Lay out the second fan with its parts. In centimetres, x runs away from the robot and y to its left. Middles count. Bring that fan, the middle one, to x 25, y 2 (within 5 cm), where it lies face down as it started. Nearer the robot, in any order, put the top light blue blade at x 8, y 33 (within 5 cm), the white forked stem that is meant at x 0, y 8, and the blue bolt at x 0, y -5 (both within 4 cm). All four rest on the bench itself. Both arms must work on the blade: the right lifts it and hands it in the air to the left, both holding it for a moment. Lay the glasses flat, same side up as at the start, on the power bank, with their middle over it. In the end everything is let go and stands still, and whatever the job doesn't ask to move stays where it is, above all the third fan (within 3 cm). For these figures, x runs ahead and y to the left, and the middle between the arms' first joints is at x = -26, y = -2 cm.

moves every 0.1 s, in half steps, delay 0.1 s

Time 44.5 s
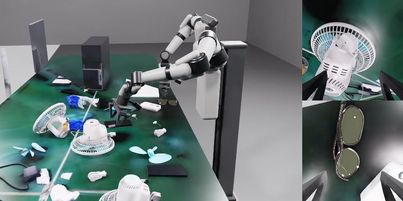C520 R521690796501600500490500401073e567571809 L452669640465594498547516413075e547591615

L448474515493520489509
L457480512491518489508
L461482506489516491505
L466484499486516495500
L475488493486512497500
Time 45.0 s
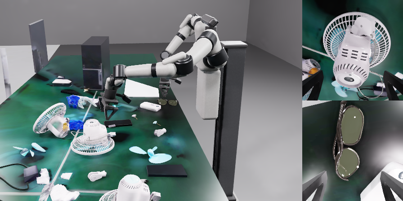C520 R521690796501600500490500401073e567571809 L441663644474597502536512407085e533594624

L481500490486512495505
L483508490486512495505
L485510490486510497500
L488508495488510497500
L491508493490510497500
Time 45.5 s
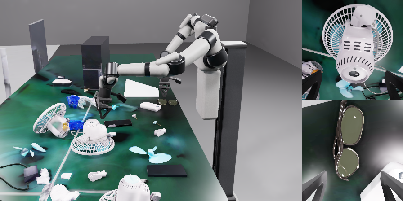C520 R521690796501600500490500401073e567571809 L436663644478597499528505404089e525596632

L491508491490510497500
L491510493490510497500
L495510493490508497500
L501510492492504497500
L503508488494502497500
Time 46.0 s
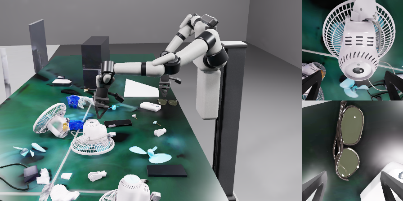C520 R521690796501600500490500401073e567571809 L433663645478598498522503403089e521596638

L504506482492500497500
L504506484492500499500
L503506486492502499500
L503504488494502499500
L504504484494500499500
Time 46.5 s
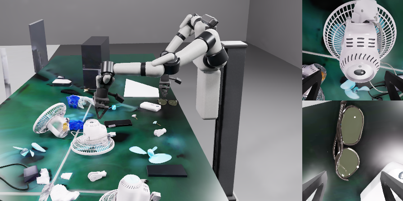C520 R521690796501600500490500401073e567571809 L433663646479598498522502402089e520597639

L502504484494500499500
L503504486494500499500
L503504486494500499500
L503504486494500499500
L504504484494500499500
L504504484494500499500
